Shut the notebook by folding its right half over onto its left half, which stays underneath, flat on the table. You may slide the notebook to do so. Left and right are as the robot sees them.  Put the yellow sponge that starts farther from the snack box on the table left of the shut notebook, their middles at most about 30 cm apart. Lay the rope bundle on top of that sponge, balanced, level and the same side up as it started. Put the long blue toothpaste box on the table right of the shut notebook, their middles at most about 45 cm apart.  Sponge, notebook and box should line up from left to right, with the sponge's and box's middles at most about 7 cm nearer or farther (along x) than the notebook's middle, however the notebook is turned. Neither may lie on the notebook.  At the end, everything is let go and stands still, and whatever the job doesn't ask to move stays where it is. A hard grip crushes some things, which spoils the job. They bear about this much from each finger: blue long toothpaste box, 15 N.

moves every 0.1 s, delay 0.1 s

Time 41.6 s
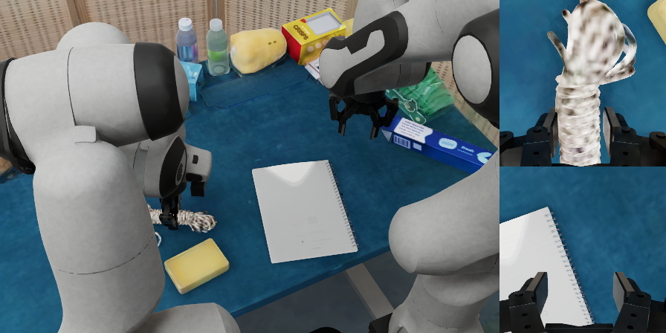C549 R555721462500600500598500482052e577593367 L458758434499600500493500400033e455606364

L506443487500492499490
L511443475500485500490
L519459457501477500490
L525475446501470500490
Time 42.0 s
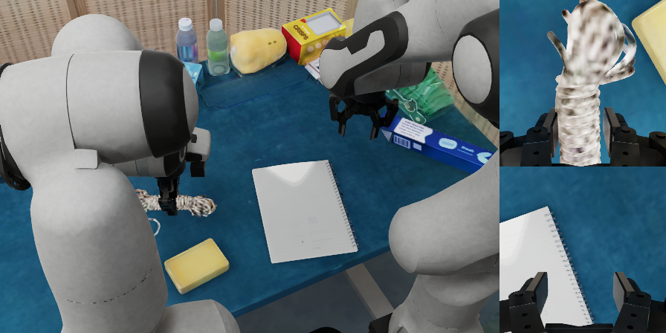C549 R555722462500600500598500482052e577593367 L459743432500600499501499400033e460599351

L528488439501466500490
L530495437501464500490
L528505445502466500490
L526512453503469500490
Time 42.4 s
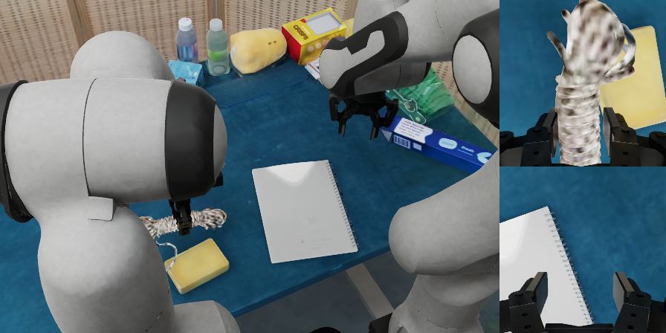C549 R555722462500600500598500482052e577593367 L466740415499600497532497405033e467595337

L519522470503478499490
L513529484503486499490
L509528496503492498490
L507528503502495498490
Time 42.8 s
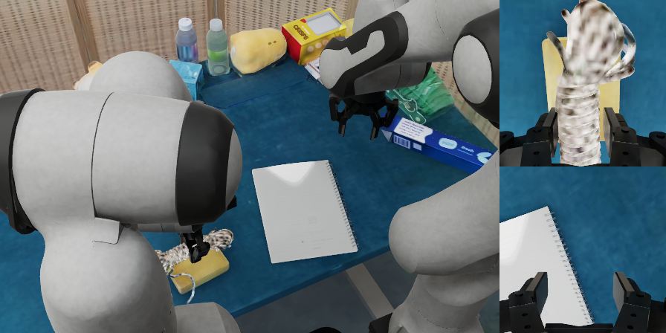C549 R555722462500600500598500482052e577593367 L470744405498600498550499413033e470594332

L507527506501497498490
L505526508501497497490
L505520508500497497490
L503514509500498497490
